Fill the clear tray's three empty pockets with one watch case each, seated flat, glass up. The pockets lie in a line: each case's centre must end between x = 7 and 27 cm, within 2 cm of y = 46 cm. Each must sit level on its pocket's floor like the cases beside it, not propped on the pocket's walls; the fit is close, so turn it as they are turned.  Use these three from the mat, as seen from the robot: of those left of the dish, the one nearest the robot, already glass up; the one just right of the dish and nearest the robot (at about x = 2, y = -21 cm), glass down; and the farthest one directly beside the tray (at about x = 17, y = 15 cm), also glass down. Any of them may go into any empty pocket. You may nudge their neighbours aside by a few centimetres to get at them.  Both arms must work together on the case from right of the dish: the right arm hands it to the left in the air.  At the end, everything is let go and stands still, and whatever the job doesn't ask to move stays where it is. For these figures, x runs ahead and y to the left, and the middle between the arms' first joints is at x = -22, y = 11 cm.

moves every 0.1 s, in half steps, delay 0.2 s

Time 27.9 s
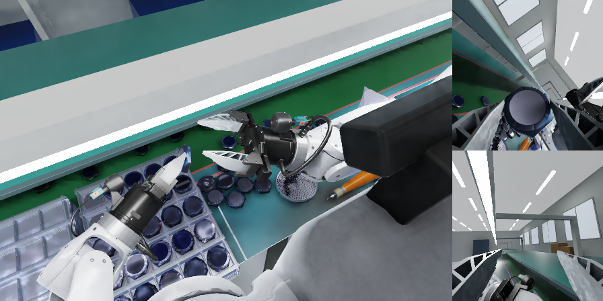C554 R489582317409460487483508598065e619584347 L477615328554501584551420468053e460602199

L350632495476498586490e433440531
L332606485478500584490e440438530
L327574482480500580490e448438528
L337542479484502569490e459440525
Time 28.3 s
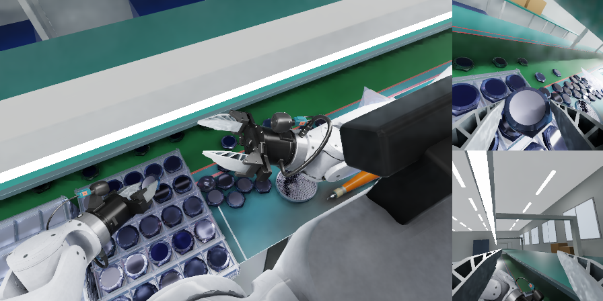C554 R489582317409460487483508598065e619584347 L449645328536546581590461483053e445592204

L360522479488504558490e468448521
L391508482489504544490e478462515
L434500488494502525490e489478509
L475498497499500511490e495490504
